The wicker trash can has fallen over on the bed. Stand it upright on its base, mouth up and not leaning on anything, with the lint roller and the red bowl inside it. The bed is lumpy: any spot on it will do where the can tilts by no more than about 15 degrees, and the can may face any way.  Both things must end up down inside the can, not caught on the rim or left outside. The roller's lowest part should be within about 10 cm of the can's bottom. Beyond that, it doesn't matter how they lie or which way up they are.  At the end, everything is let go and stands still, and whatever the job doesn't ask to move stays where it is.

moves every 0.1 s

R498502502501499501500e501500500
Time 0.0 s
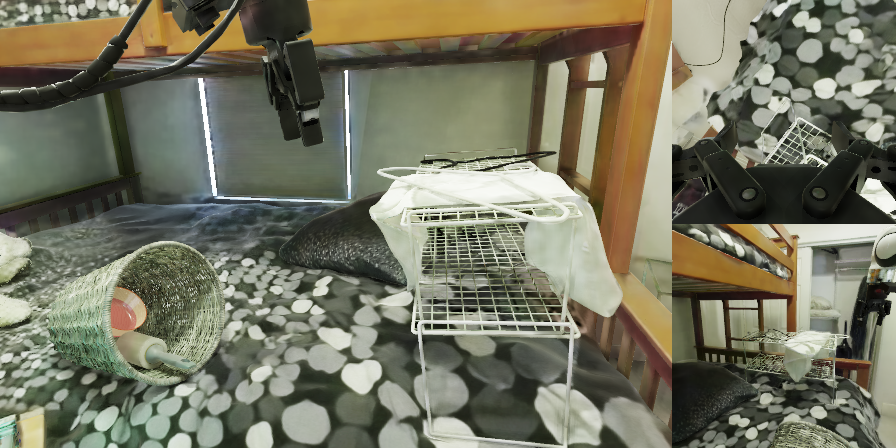C518 R486518376515599503534497406088e370454318

R492509509502496504500e502500499
R483520518505492508500e505499498
R471531530509487512500e508499497
R459541540512482517500e512499496
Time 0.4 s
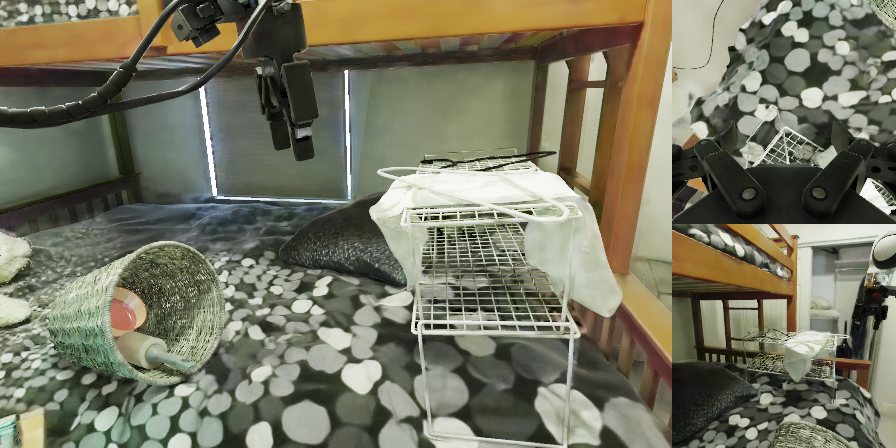C518 R481524382507599508541505409088e371453318

R449547547516479520500e514499496
R439550553519477522500e517499496
R431550555522476523500e518499497
R425548556525476523500e520499497
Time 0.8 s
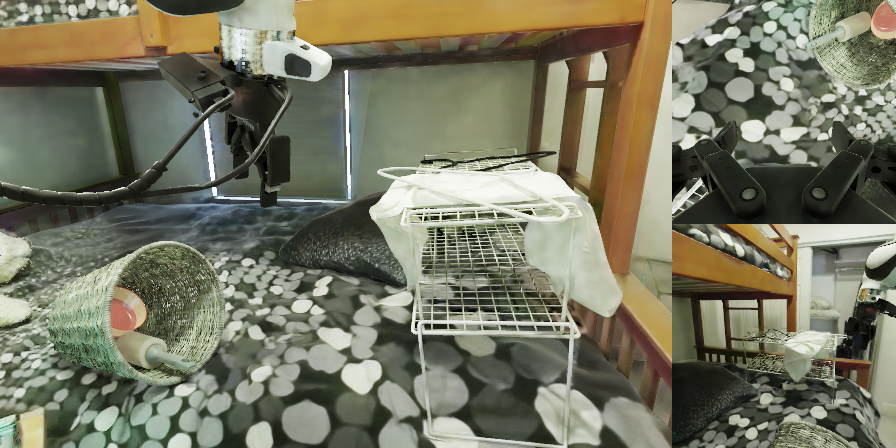C518 R462538398480595525556532423088e376453317

R421544555528477523500e520499498
R420540553529479522500e520500500
R420535549530483520500e520500502
R423531545530487519500e519500503
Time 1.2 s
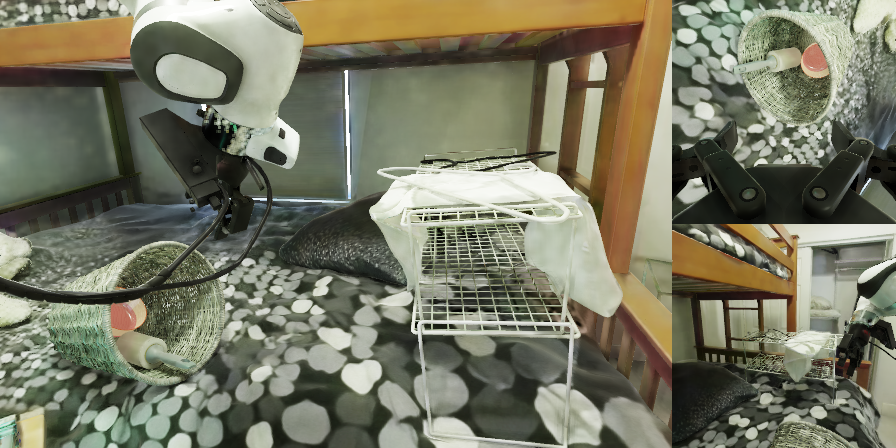C518 R437550414451576542558564450088e382453318

R428527539529491517500e518500504
R435524533528494515500e517501505
R443521527525498512500e515501506
R451519522522500509500e513501506
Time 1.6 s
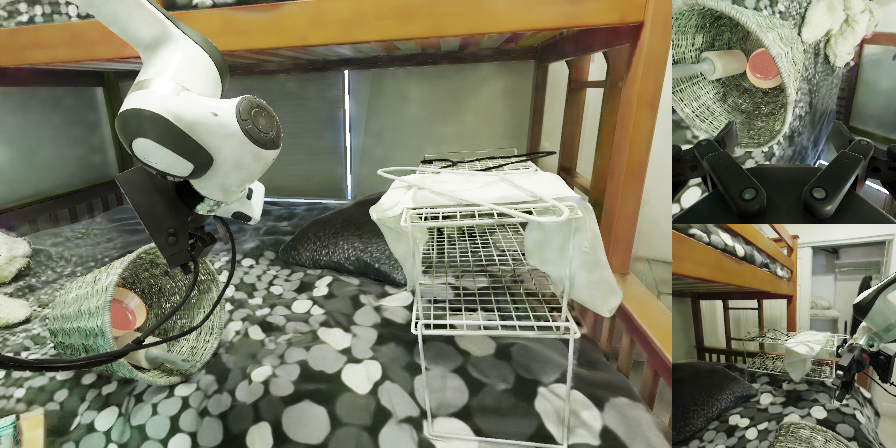C518 R417558425437553556548584474088e387453321

R459517517519503507500e511501506
R466515514516504505500e509501505
R474513510513505504500e507501504
R482510507510505502500e505501503
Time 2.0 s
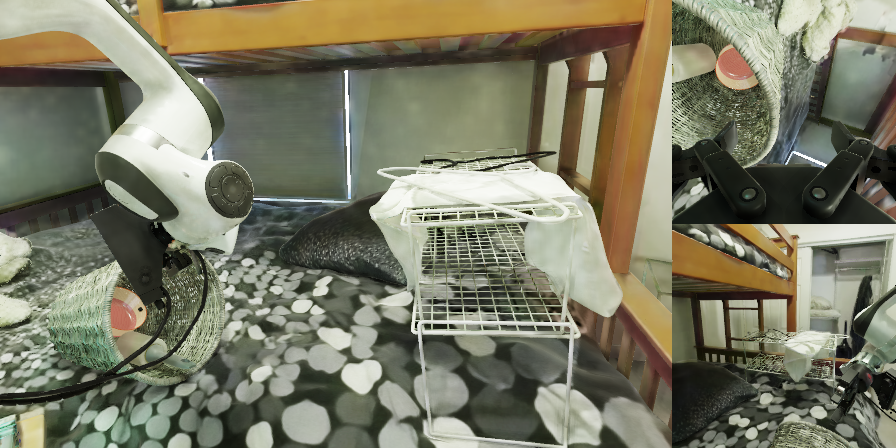C518 R405563429435539565541590487088e390453323

R490507504507504501500e503500501
R496503503505503499500e502500499
R500500502503502499500
R502499502
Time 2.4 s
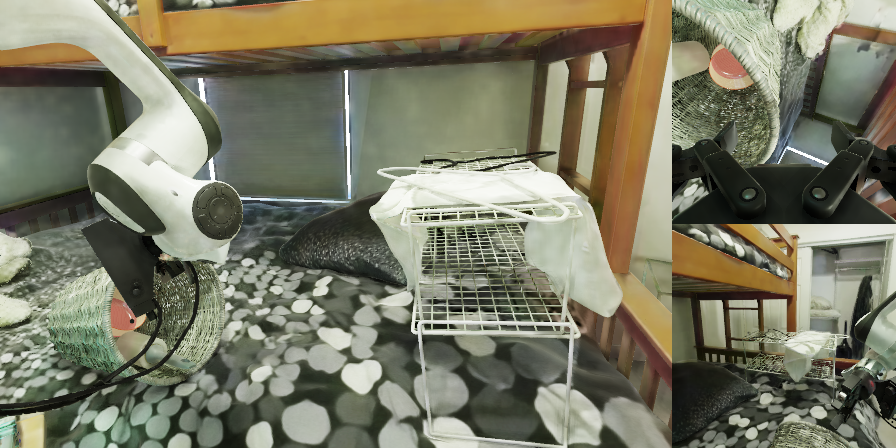C518 R403564429435536567540591490088e391453324

R502499502
R502499502
R501499502
hold
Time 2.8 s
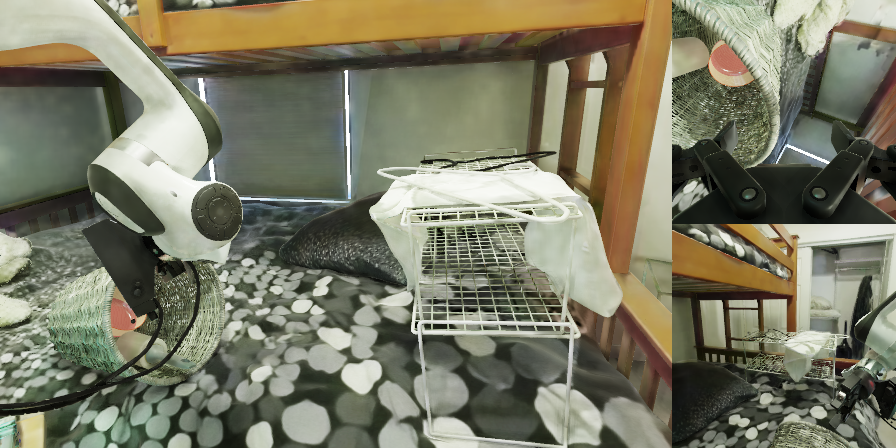C518 R404564430436536568540591490088e391453324

hold
hold
hold
hold
R492503509500500500492
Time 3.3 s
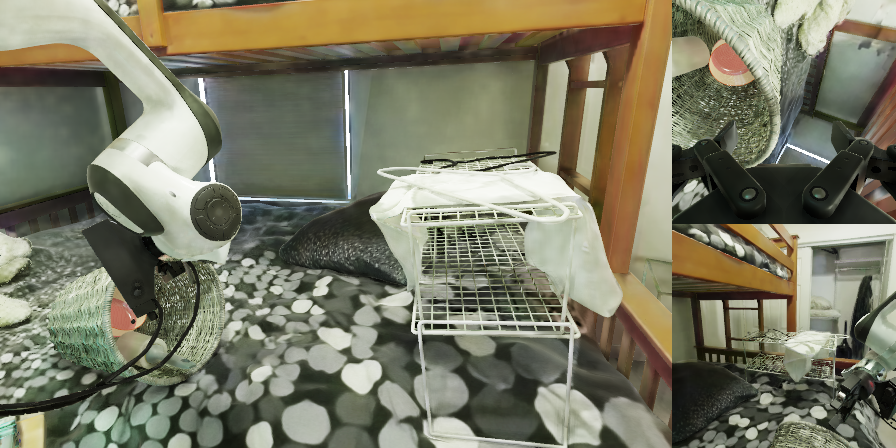C518 R404564430437536569541591490087e391453324

R485507517500500500492
R484509518500500499494
R482513518499499499482
R484514517499499499482
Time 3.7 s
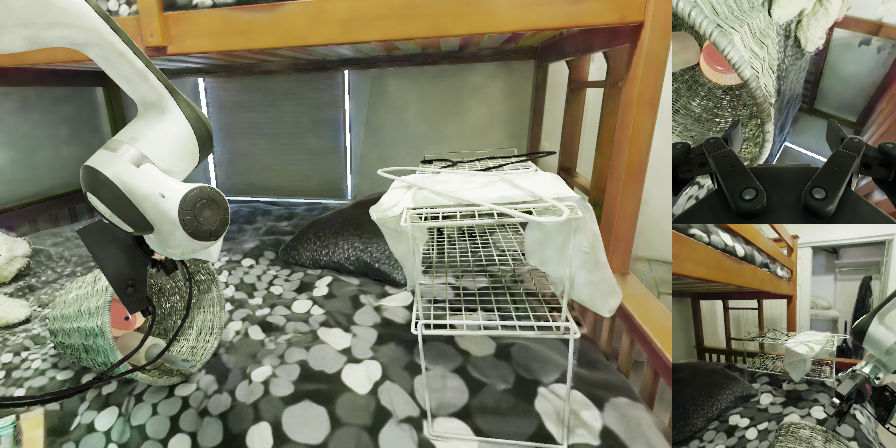C518 R400565434437535570541591491080e391453325

R486514517499499500482
R489513516499499500491
R492512515
R494511514
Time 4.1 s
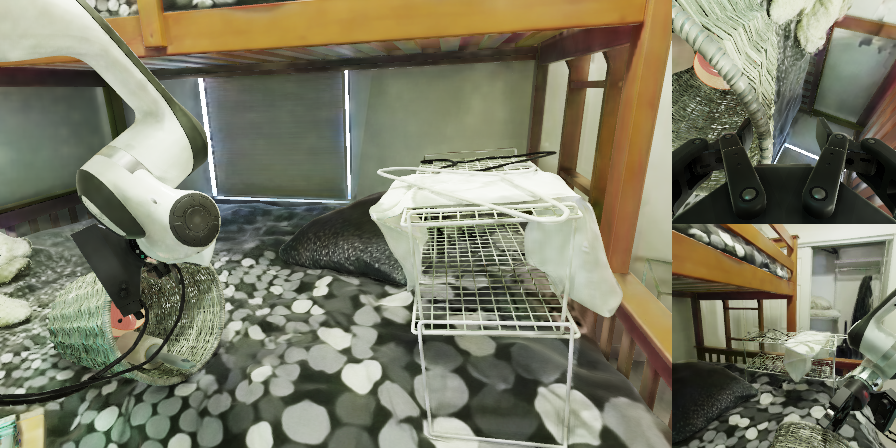C518 R396567437437535570540591491063e391454329

R495510514499499499488
R495509514499499499488
R495509514499499499490
R496508513
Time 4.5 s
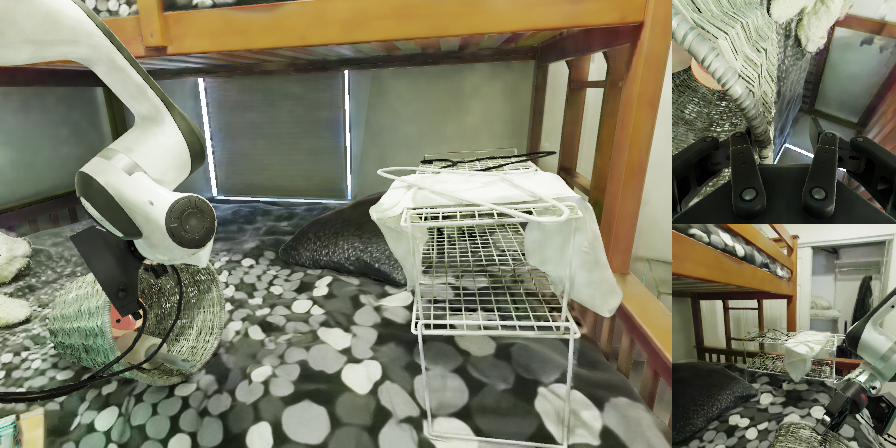C518 R394569439438535570540591491050e391454331

R498507511499499499460
R499506510499499499460
R500505508499499499460
R499503508499498500462
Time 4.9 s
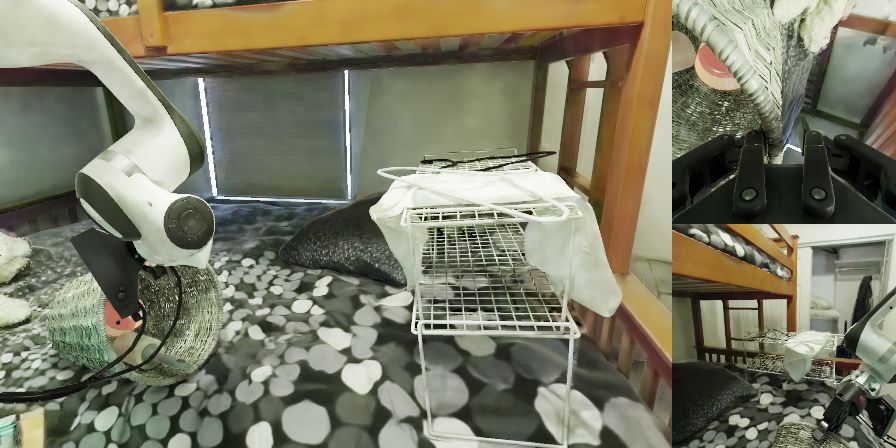C518 R393570440438536570541591490025e391454332

R499501509500499500471
R500499509500499500480
R501498509500499500488
R502498507500499500488
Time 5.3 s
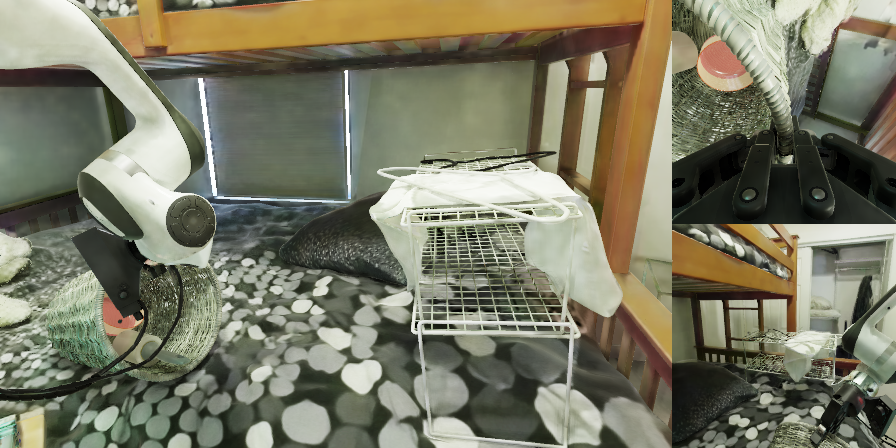C518 R393571441437537569542590490013e392454334

R502499504500500501488
R502499501
hold
hold
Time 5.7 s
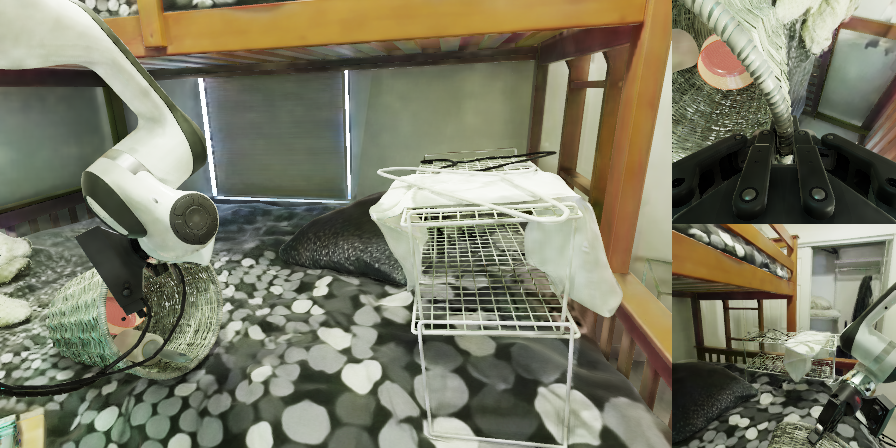C518 R393571442437537569542590490013e392454335

hold
R500499498
R499498499
R499498499
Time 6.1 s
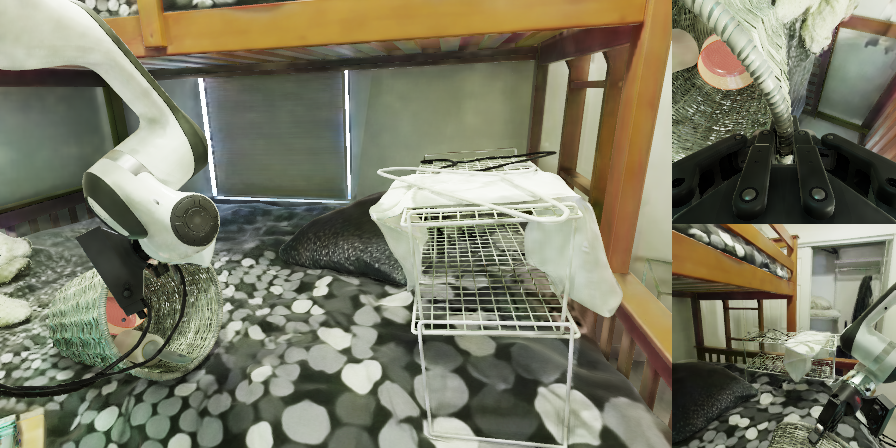C518 R394571442438536569541590490013e392454335

R498498499
R498498499
R498498499
R498498499
R498498499
R498483500498499496490
R499468500496499492490
R498450500494497485490
R498435500493497481490
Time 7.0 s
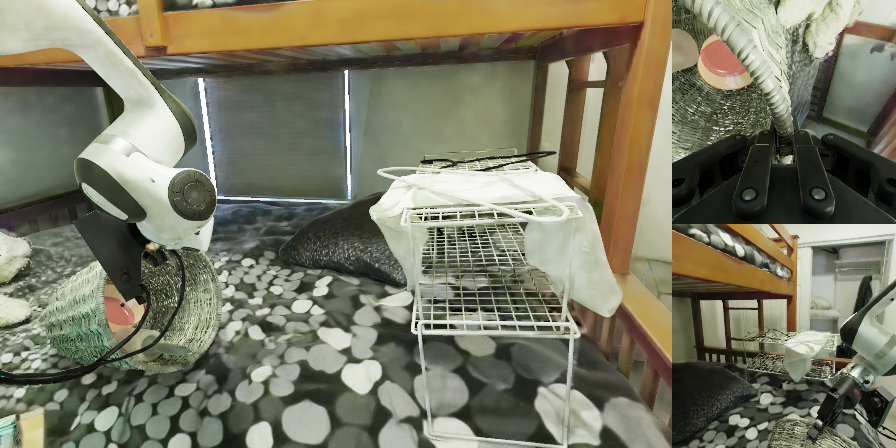C518 R393567442437541566545589487013e390454330

R498431500493497478490
R498434500494498477490
R499445499494498477490
R501455499494498477490
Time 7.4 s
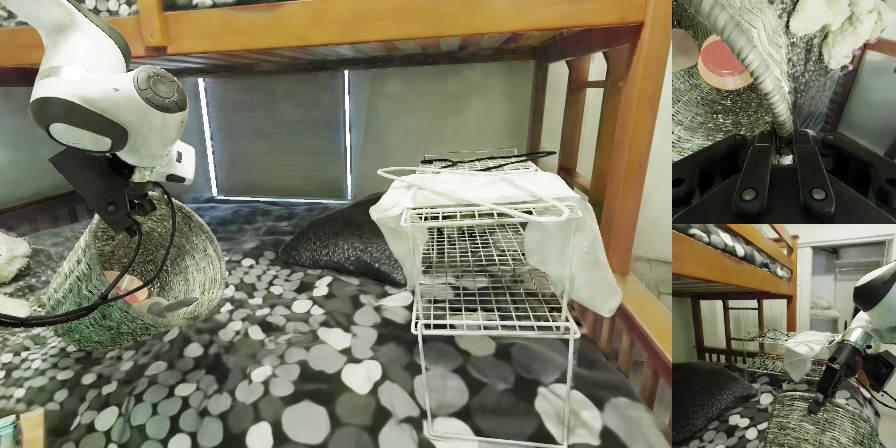C518 R390548442445560557564575483013e381454310

R503466501494498476490
R505473503495498476490
R506479505495498476490
R506483506496497476490
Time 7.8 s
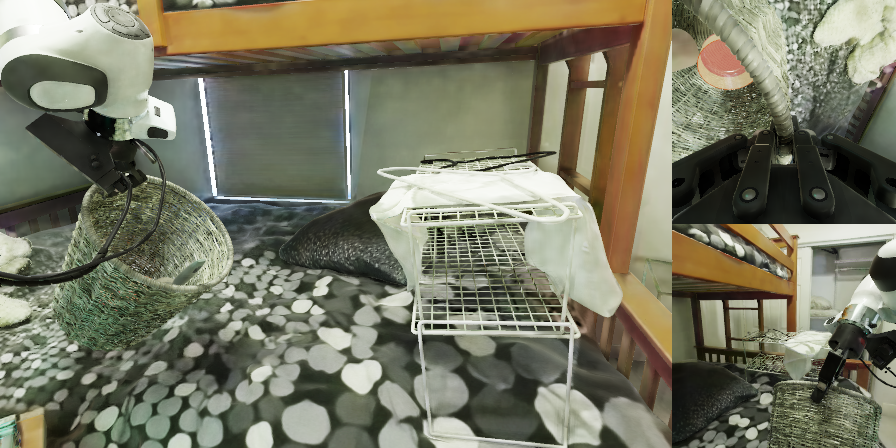C518 R389541441457575550579558480013e376455304

R507489506496497476490
R507492507497497476490
R508497507497496476490
R508500507497496475490
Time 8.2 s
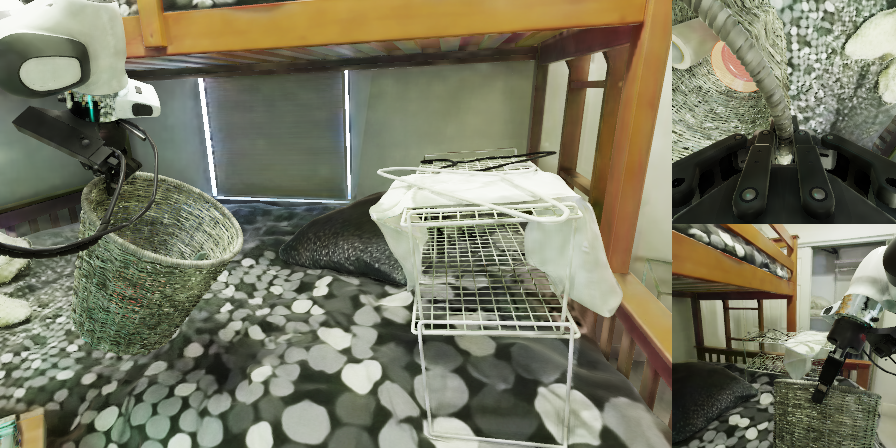C518 R389542441472586542590539480013e371455304

R508504508498495475490
R510507508498495475490
R511511508499495475490
R511516507499495475490
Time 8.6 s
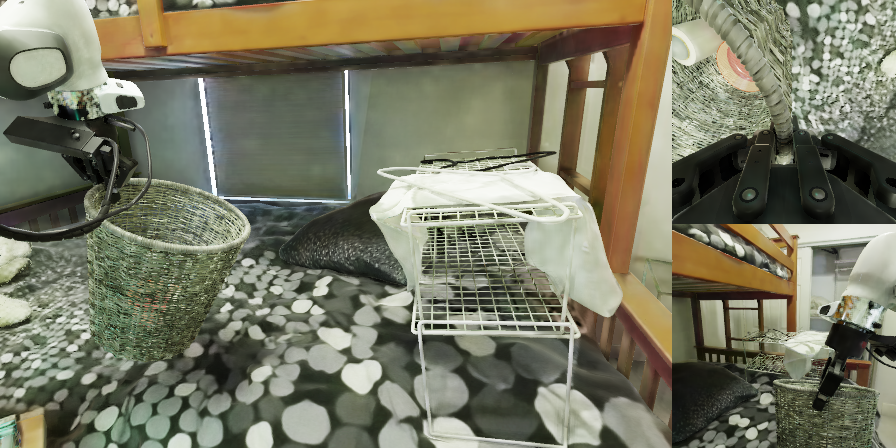C518 R390546440490593535597518482013e367456306

R512519507500494476490
R512521507500494478490
R511519507500494480490
R511517507501494482490
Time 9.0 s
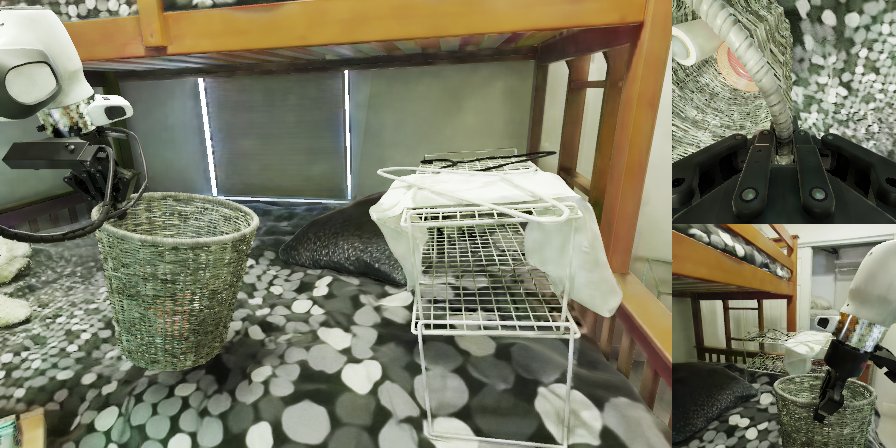C518 R392554439506595531599499485013e364456309

R510513508502494484490
R509510508502494486490
R507506508503494488490
R506502509503494490490
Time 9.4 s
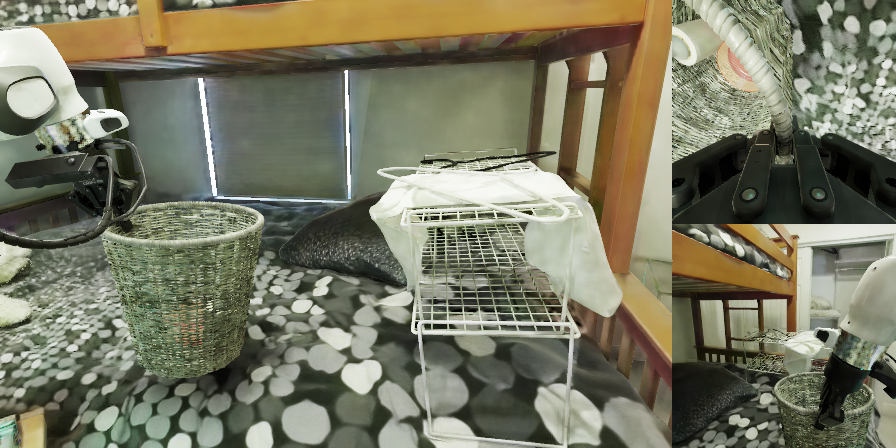C518 R395560438515595529598488487013e362456312

R504507510504495492490
R503511510504495494490
R501509511504496495490
R501510511503495495490
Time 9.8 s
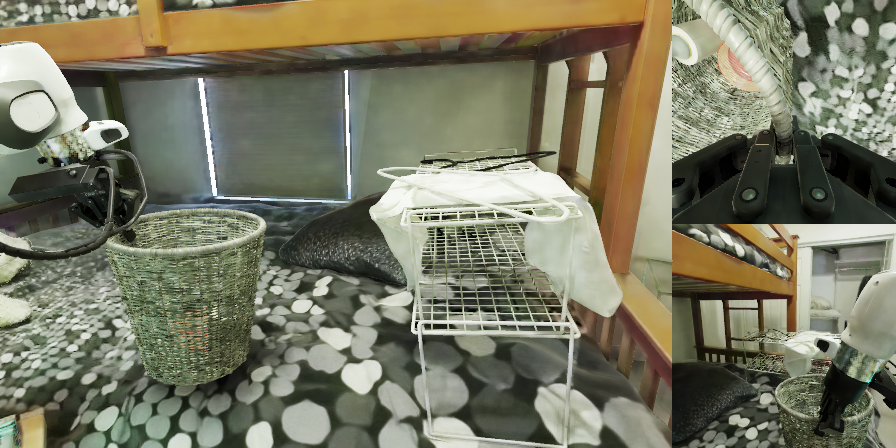C518 R395565438517594528598486487013e362455315

R500508511504495496490
R500504512504495496490
R500503511504495496490
R500501511504495496490
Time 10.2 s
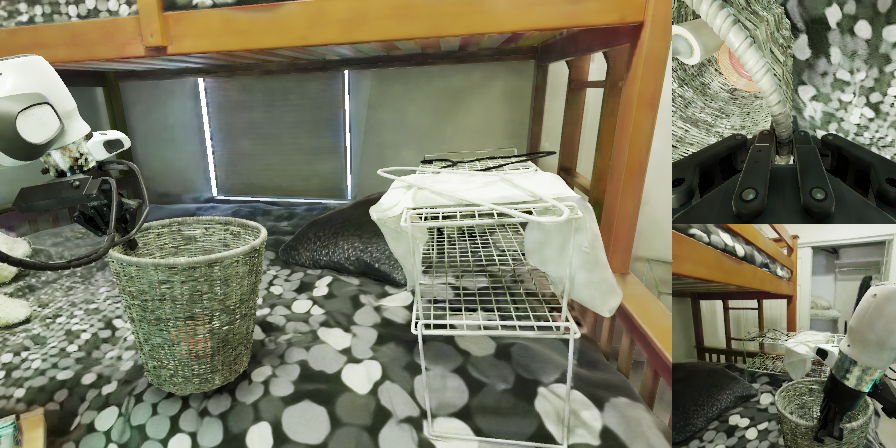C518 R395569438518594528598485487013e363455318

R500499511504495496490
R500499511504495496490
R500499511504495496490
R499499511504495496490
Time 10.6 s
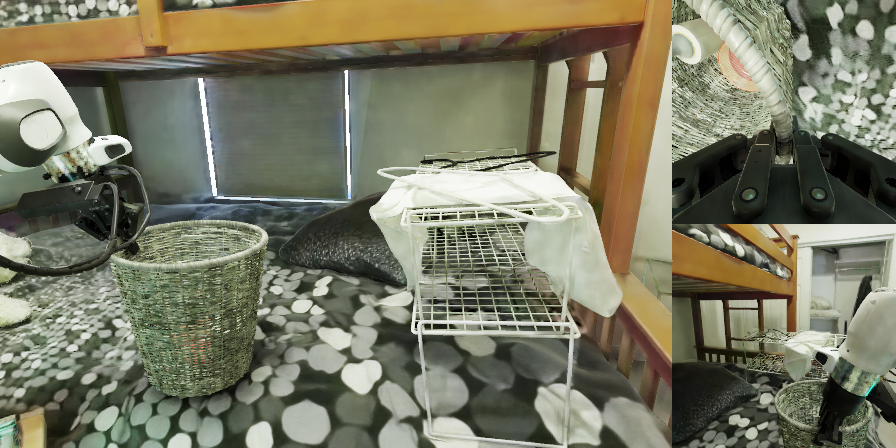C518 R396571438518594528598485488013e363455320

R499499510504496496490
R499499509504496497490
R499500509504495497490
R499499508503495497490
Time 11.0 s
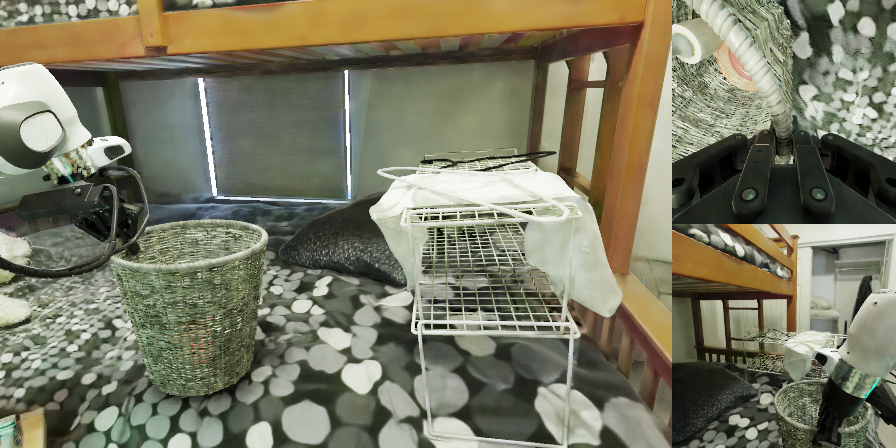C518 R396571439519594529598485487013e363455320

R499499508503495497490
R499499508503495497490
R499499508503495497490
R499498507502496498490
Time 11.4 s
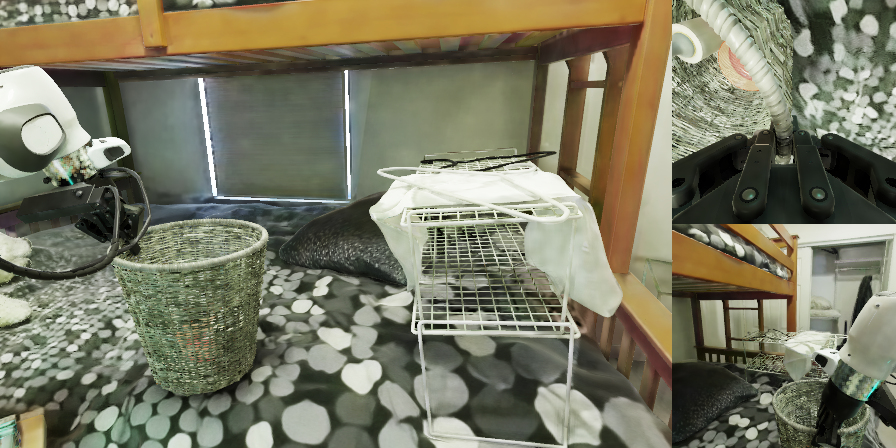C518 R395572439519593531598484489013e363455321

R500497505502497498490
R500496504
R500496502
R501496501
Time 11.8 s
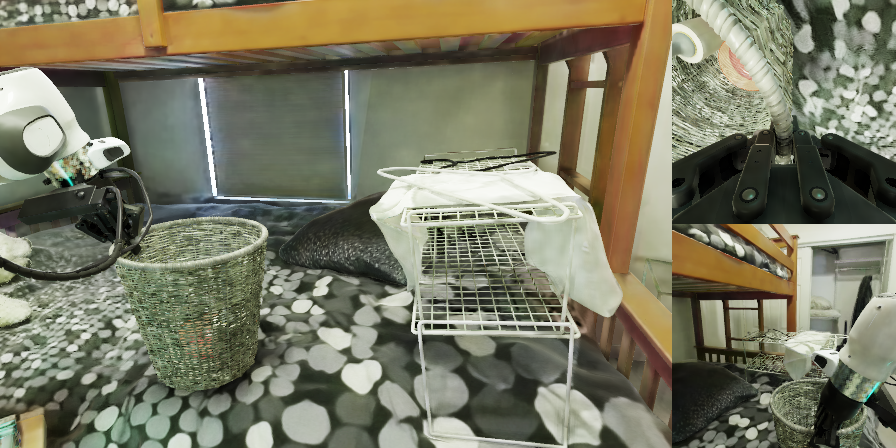C518 R395572441519593532598483491013e364454321

R501497500
R501497500
R501497500
R501497500500500500540
R500497499500501500540
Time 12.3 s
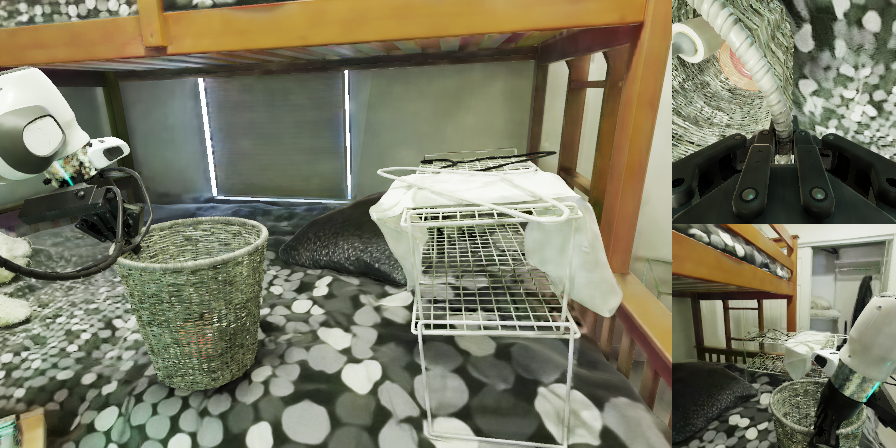C518 R395571441520592533598482491018e364454321

R500497499500501500540
R498500498499501500540
R497502496498501501540
R497502496498501502540
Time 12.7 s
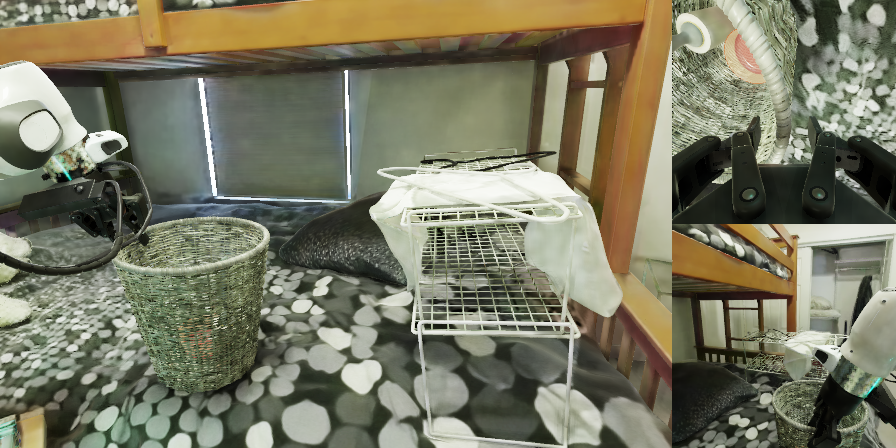C518 R396569442521591535598481491052e362455320

R497493496497501502540
R497485495497501502532
R497468495497501502523
R495454495498501503515
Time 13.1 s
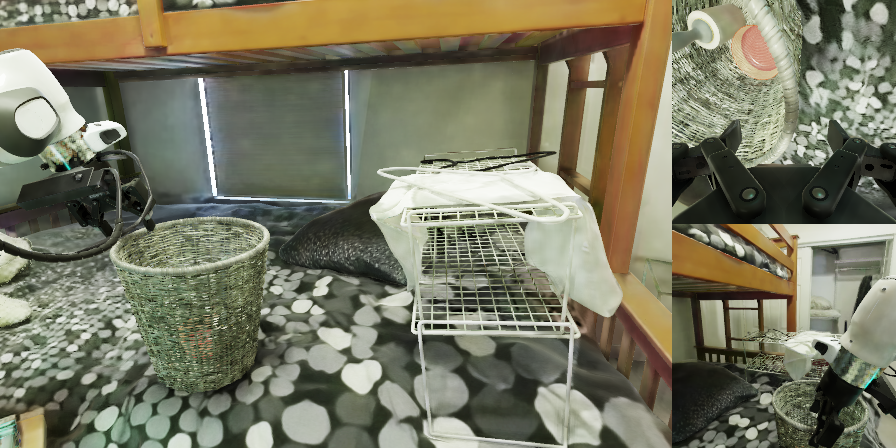C518 R397565442523591534597479491082e361455317

R493446495498501504506
R492443494498501504500
R492462494498501504500
R492481494497500505500
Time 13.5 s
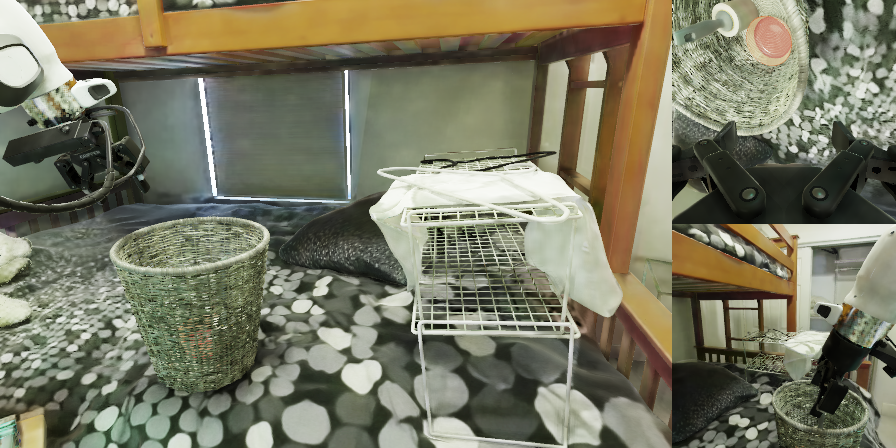C518 R397547442524591535597478490088e357458308

R492499494497500505500
R493508495497500506500
R493510496497500506500
R493510497497500506500
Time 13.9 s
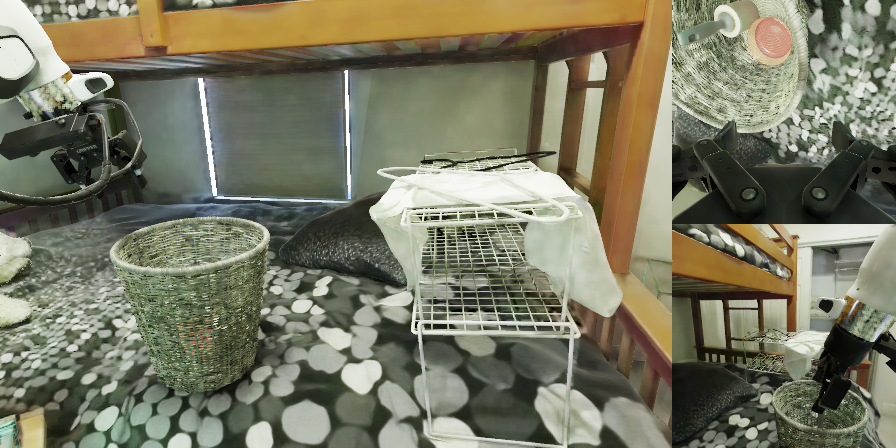C518 R396544441523591534597479490088e356458306

R494509498497500505500
R496507499498500503500
R497504501
R498501501
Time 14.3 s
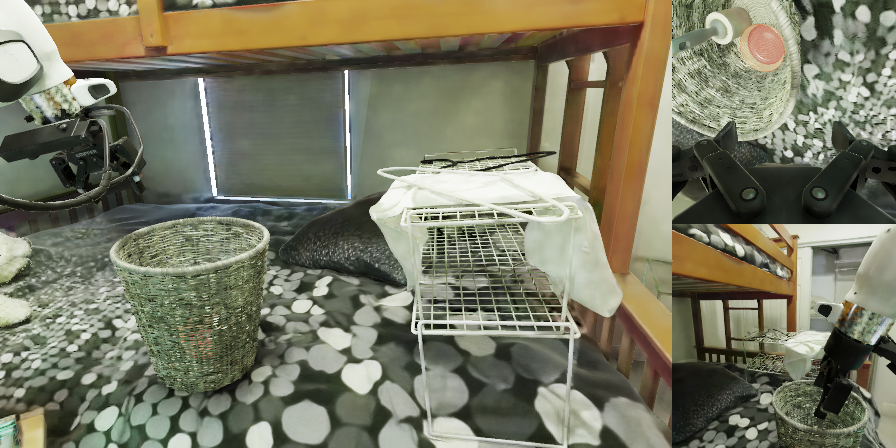C518 R395547440520592532598482491088e358458307

R499499502
R500498502
R500498501
hold
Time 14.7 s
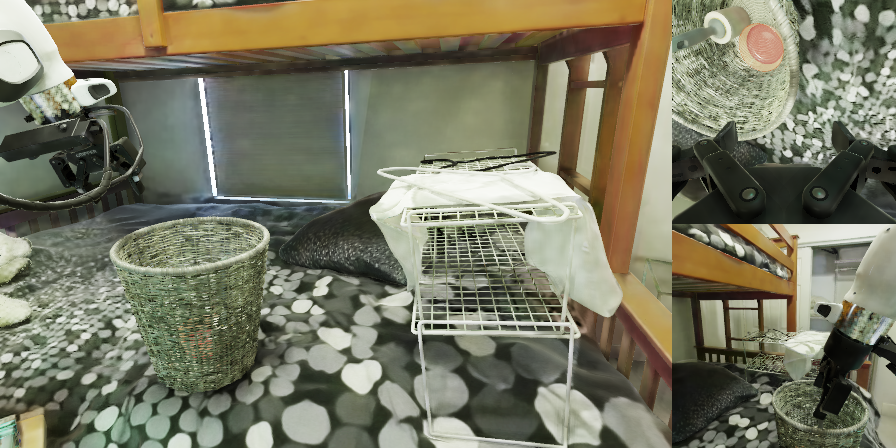C518 R395547441520592533598482491088e358458307

hold
hold
hold
hold
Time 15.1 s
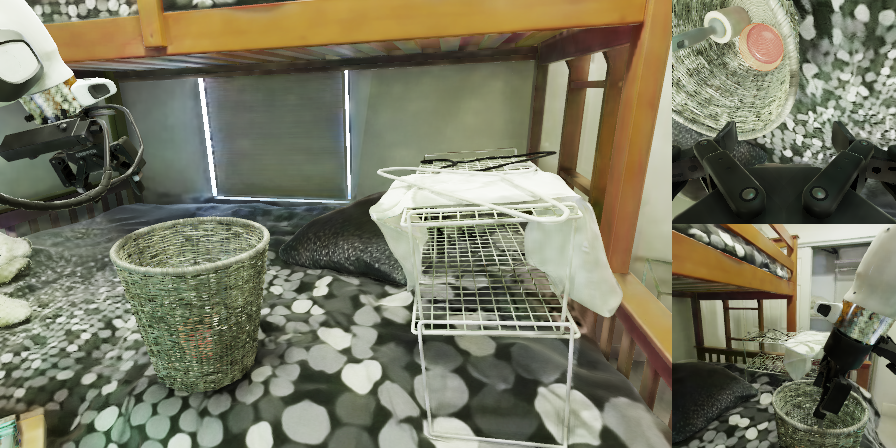C518 R395547441520592533598482491088e358458307

hold
hold
hold
hold
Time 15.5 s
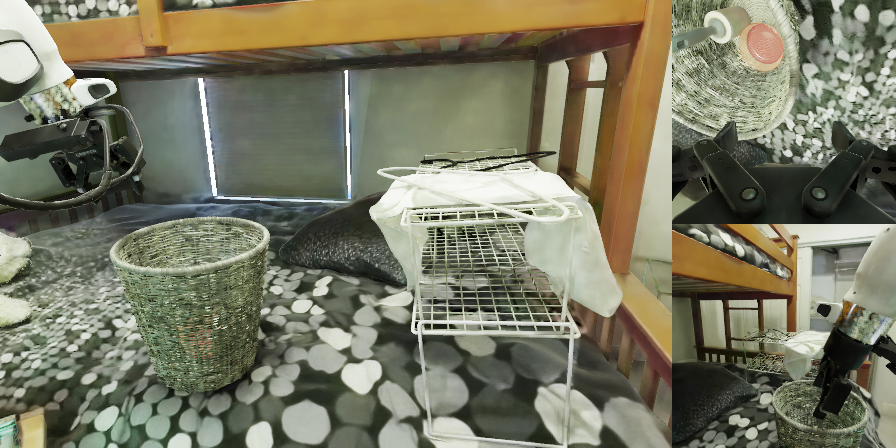C518 R395547441520592533598482491088e358458307

hold
hold
hold
hold
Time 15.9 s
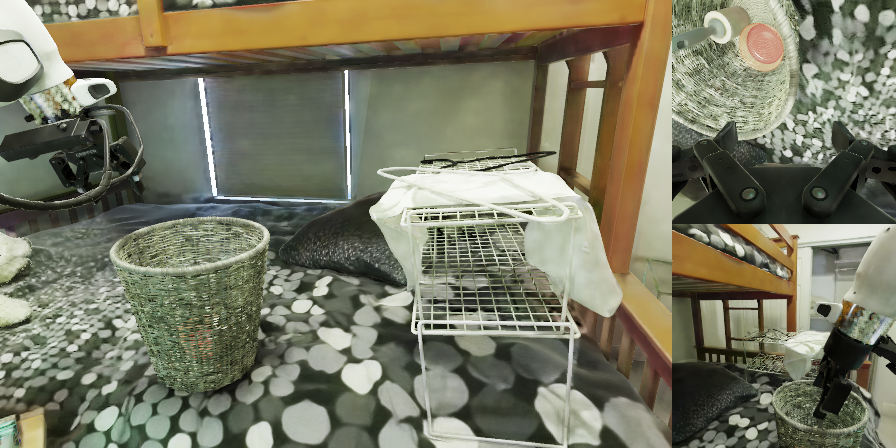C518 R395547441520592533598482491088e358458307

done
